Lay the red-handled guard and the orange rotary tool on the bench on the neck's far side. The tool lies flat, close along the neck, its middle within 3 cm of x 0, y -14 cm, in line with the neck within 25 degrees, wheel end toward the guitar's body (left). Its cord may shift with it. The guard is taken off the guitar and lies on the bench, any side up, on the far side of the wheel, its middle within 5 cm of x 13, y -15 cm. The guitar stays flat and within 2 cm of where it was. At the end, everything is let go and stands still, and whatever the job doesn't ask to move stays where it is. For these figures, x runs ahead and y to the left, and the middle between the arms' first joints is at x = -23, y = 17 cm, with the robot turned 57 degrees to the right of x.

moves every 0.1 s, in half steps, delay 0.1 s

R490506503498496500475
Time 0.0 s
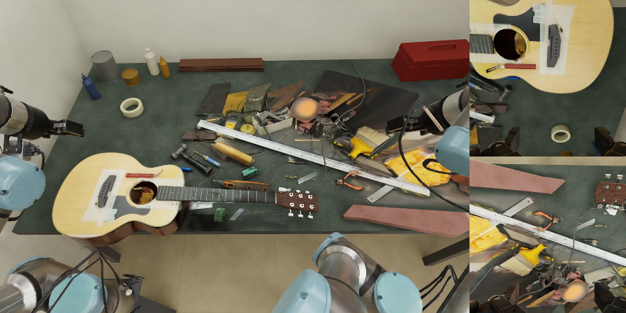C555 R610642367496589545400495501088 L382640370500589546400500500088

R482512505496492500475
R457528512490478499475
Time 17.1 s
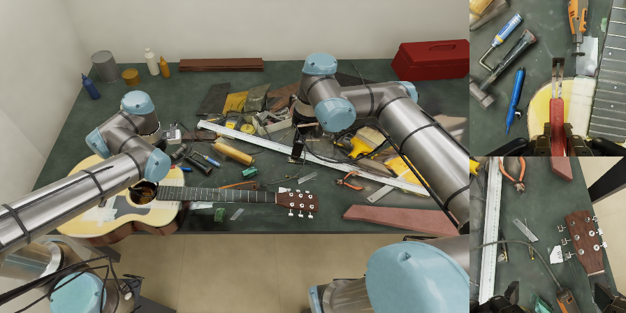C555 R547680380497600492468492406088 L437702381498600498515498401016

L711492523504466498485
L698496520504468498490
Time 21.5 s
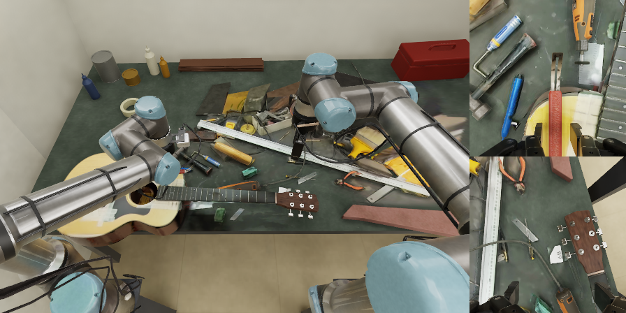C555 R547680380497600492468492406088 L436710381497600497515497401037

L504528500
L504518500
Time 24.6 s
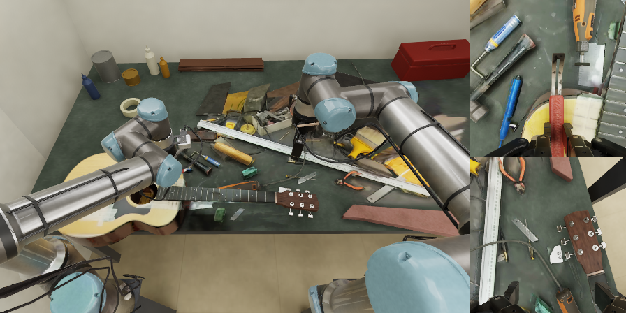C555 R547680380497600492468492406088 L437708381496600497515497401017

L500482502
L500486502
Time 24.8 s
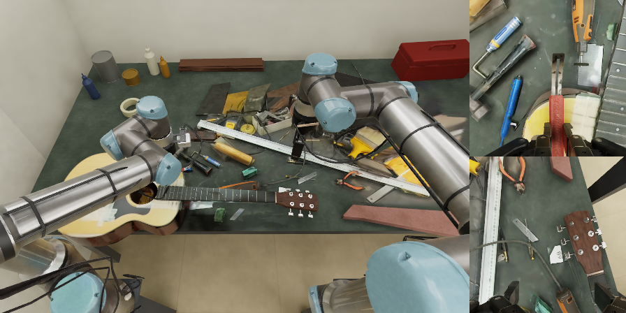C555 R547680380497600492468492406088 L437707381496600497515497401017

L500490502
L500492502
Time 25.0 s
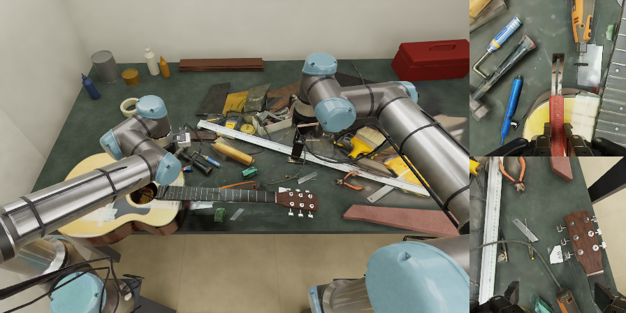C555 R547680380497600492468492406088 L437707381496600497515497401017

L500492502
L500494502
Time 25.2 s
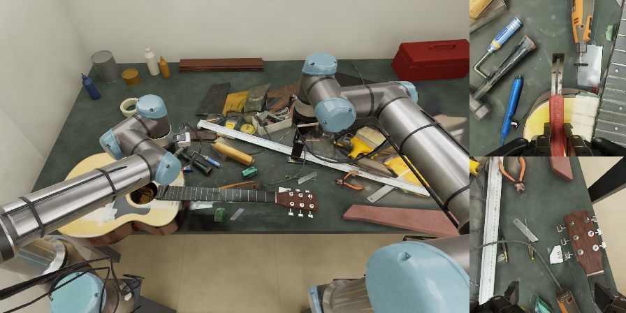C555 R547680380497600492468492406088 L437706381496600497515498401017

hold
hold
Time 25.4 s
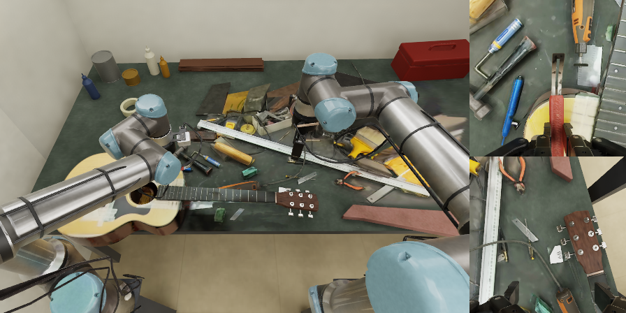C555 R547680380497600492468492406088 L437706381496600497515498401017

hold
hold
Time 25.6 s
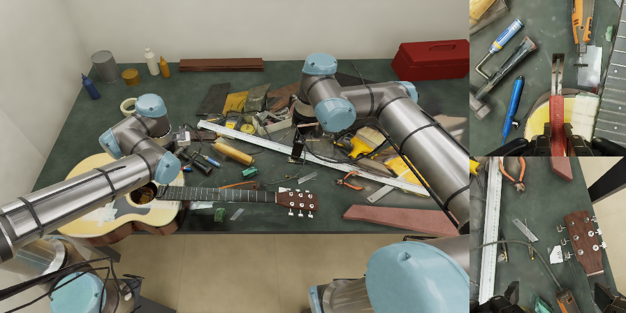C555 R547680380497600492468492406088 L437706381496600497516498401017

hold
L508502499
L516502501500498498490
L541500505500492498490
L565500507502488498490
L595498510502484498490
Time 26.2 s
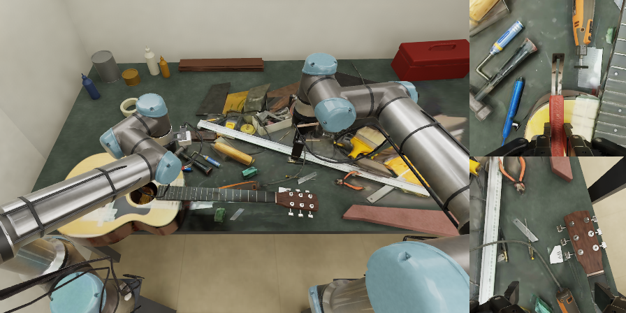C555 R547680380497600492468492406088 L439706381497600497517498402017

L617496512502480498490
L634496513502478498490
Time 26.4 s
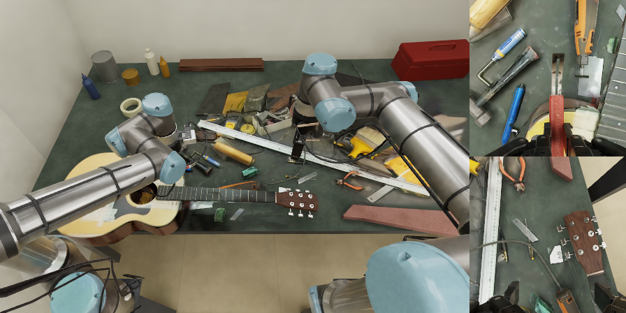C555 R547680380497600492468492406088 L445705382497600498521498402017

L644496514504476496490
L638506515504478496490
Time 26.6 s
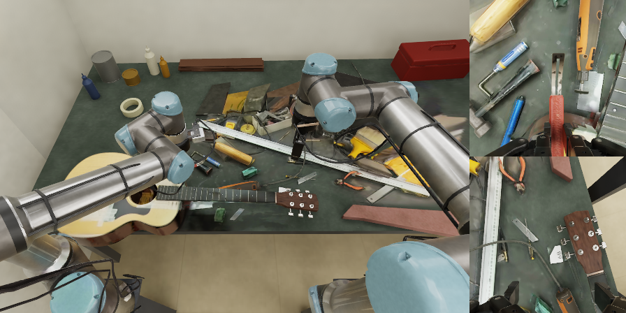C555 R547680380497600492468492406088 L453705383498600498525499403017

L632516513504478496490
L601540510502482498490
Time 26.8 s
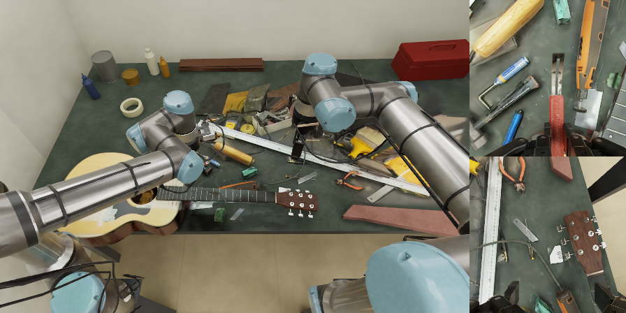C555 R547680380497600492468492406088 L461705384499600499530499405017

L575562506502486498490
L542588500500492500490
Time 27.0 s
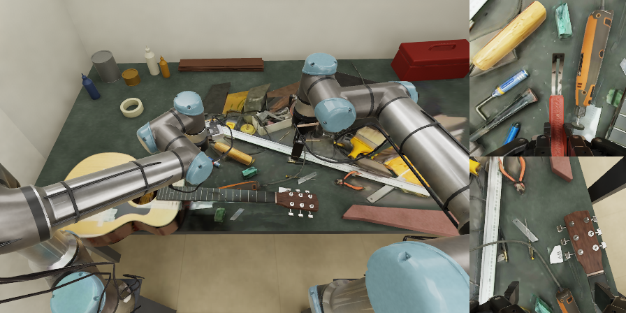C555 R547680380497600492468492406088 L467707385500600500534500406017

L518610499
L501626494
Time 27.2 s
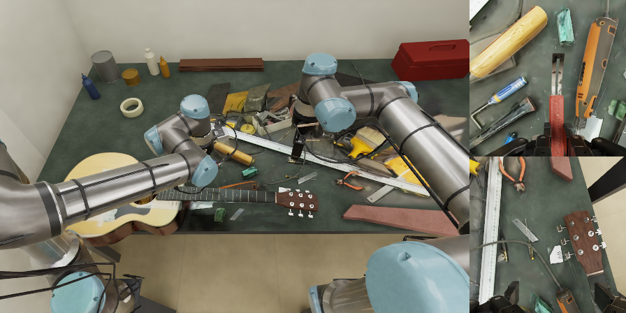C555 R547680380497600492468492406088 L470712385500600500535500406017

L491636493
L489626493
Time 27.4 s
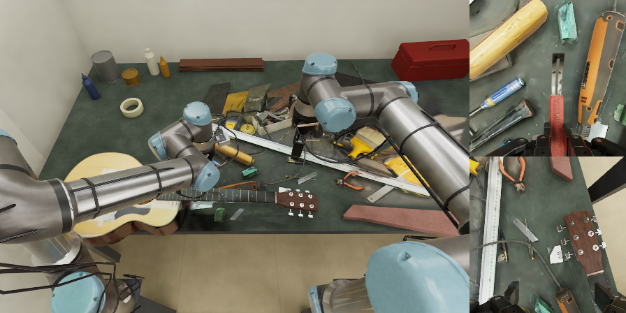C555 R547680380497600492468492406088 L470720385500600500536500407017

L487616493
L490594495
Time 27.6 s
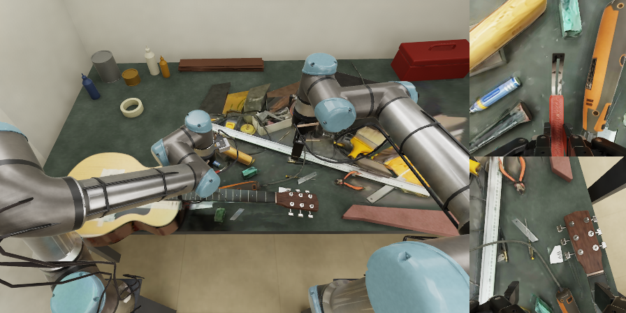C555 R547680380497600492468492406088 L469728384500600500535500407017

L492574497
L494556497
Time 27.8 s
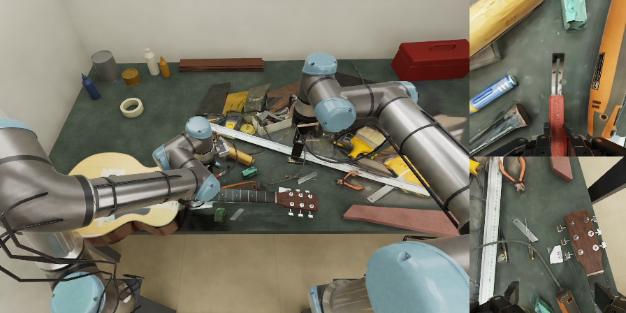C555 R547680380497600492468492406088 L469733384500600500535500407017

L496544498
L498530498
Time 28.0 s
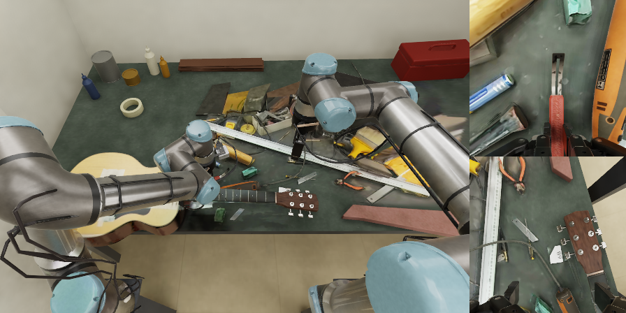C555 R547680380497600492468492406088 L468736384500600500535500407017

L498522498
L498514498
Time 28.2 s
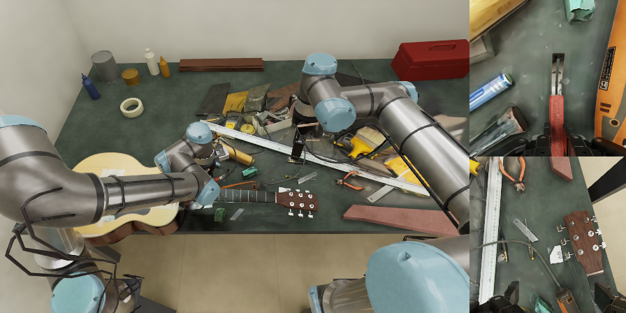C555 R547680380497600492468492406088 L468737384500600500535500407017

L498510498
L498506498
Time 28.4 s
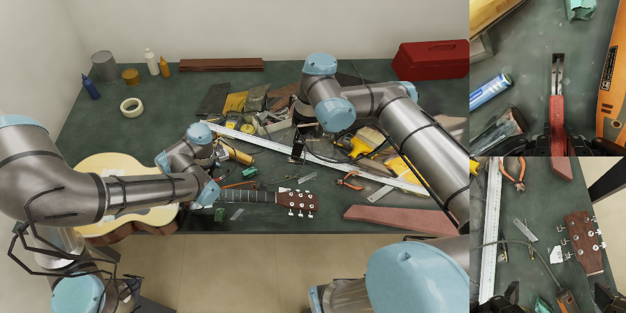C555 R547680380497600492468492406088 L468738384500600500535500407017

L498506498
L498504498
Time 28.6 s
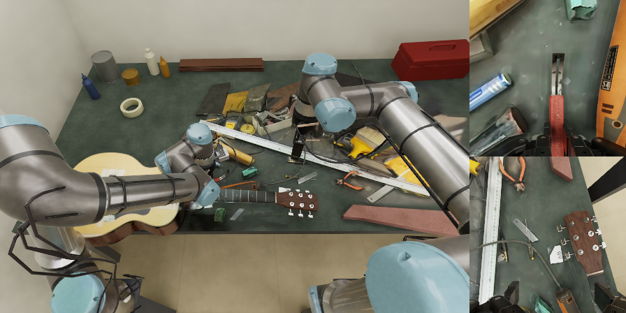C555 R547680380497600492468492406088 L468738384500600500535500407017

L500504498
hold
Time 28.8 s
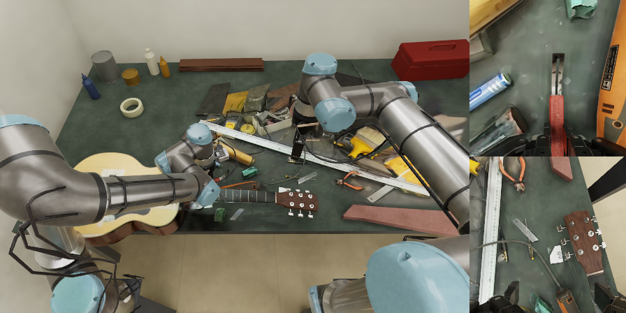C555 R547680380497600492468492406088 L468738384500600500535500407017

L500500498500500500514
L500500498500500500511
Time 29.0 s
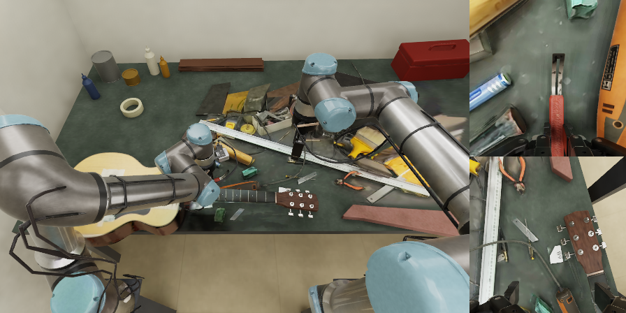C555 R547680380497600492468492406088 L468738384500600500535500407017

L500500498500500500511
L500500498500500500511
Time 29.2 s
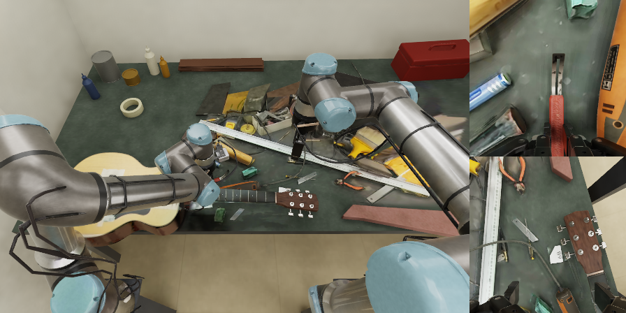C555 R547680380497600492468492406088 L468738384500600500535500407024

hold
L500500500
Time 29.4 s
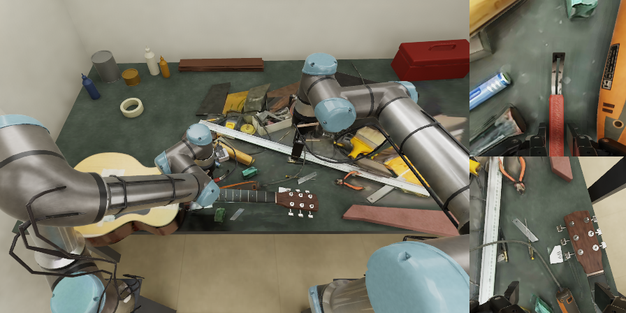C555 R547680380497600492468492406088 L468738384500600500535500407029

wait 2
L500490500
L500482500
L500460500
L500436500
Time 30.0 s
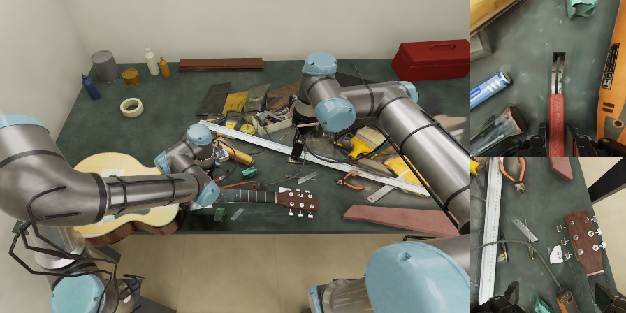C555 R547680380497600492468492406088 L468738384499600499535500407029

L504398502
L504370502
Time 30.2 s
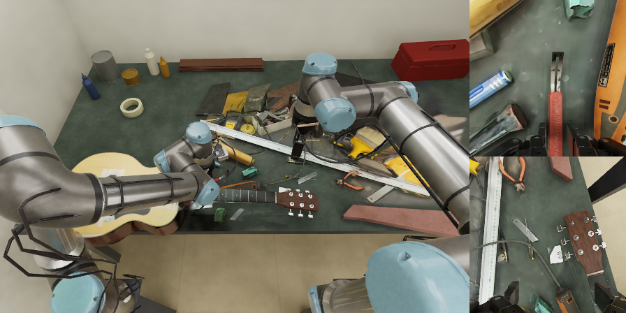C555 R547680380497600492468492406088 L468734384499600499535500407029

L502338504
L502316504
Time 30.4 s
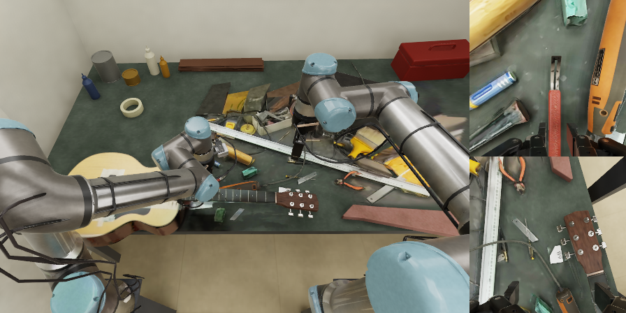C555 R547680380497600492468492406088 L468726384499600499535500407029

L493308513502500498540
L484304523502500498540
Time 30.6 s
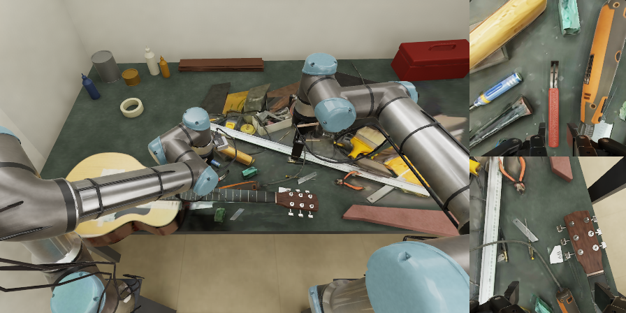C555 R547680380497600492468492406088 L468715384499600499535500407029

L476326530502500498540
L471346537502500498540
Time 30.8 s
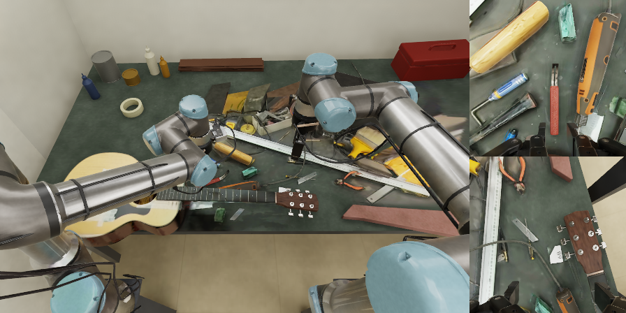C555 R547680380497600492468492406088 L467704386499600499535500407043

L473380532500500498540
L478410528500500500529
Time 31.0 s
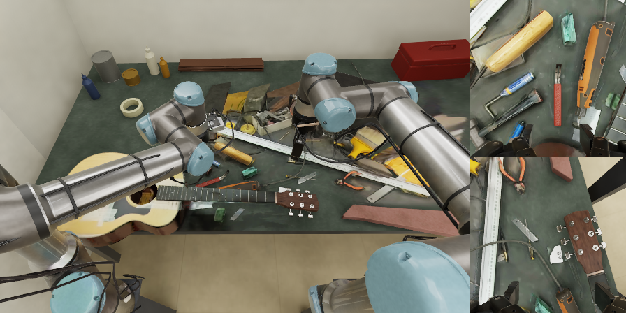C555 R547680380497600492468492406088 L465696388500600500535500407069

L486440519500500500519
L491462511500500500519
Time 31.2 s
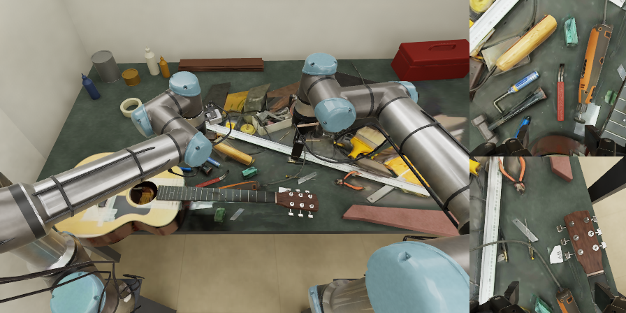C555 R547680380497600492468492406088 L464691390499600499535499407082

L497476506502500498506
L498484504
